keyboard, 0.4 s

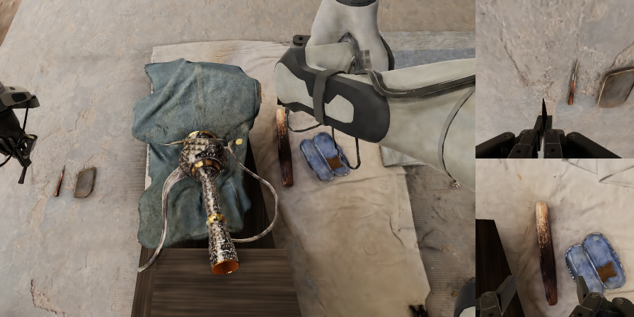R 139 662 414, -5 100 5, 100 5 -6, 74. L -654 759 323, 0 87 -49, 100 2 5, 6. Camera 872, -4 92 39, 100 4 0

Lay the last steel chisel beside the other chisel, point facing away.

R> d1 f30 w3 q2 L> a7 f48 s2 x6
